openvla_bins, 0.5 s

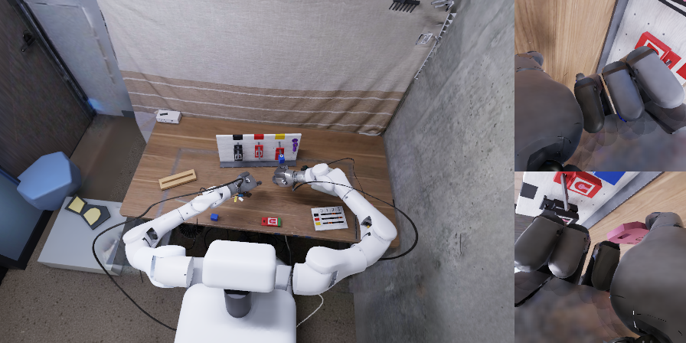R 127 15 1444, -4 -22 97, 100 -3 3, 39, tips -24 -140 237, -22 -185 237, -4 -138 138, 19 -142 130, 32 -145 124. L -22 90 1455, 6 21 98, 62 -77 13, 51, tips -54 138 231, -52 197 232, -18 138 131, 4 142 127, 23 145 123. Camera 1394, 2 -54 -84

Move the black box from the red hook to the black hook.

94 121 131 128 128 128 0 128 128 128 128 128 128 128 128 128 128 128 128 128 128 128 145 163 122 94 138 81 147 128 128 128 128 128 128 128 128 128 128 128 128 128 128 128
